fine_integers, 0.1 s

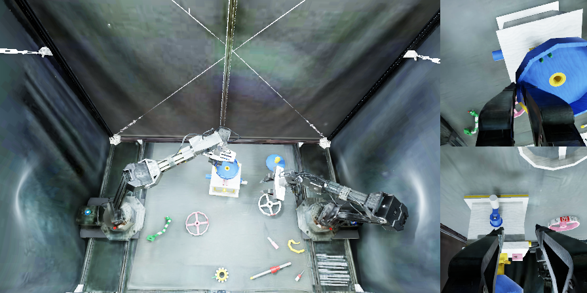R 126 -190 130, 7 56 -83, -99 10 -2, 36. L 203 30 219, 0 -1 -100, -28 -96 1, 3. Camera -230 48 1236, 46 -3 -89, 0 -100 3
12607,-18977,13042,-17758,19529,5242,3560,20338,3034,21885,30984,-4485,83,347

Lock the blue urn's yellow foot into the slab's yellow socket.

12601,-18967,13055,-17754,19529,5232,3622,21004,2744,21964,30645,-6353,50,0
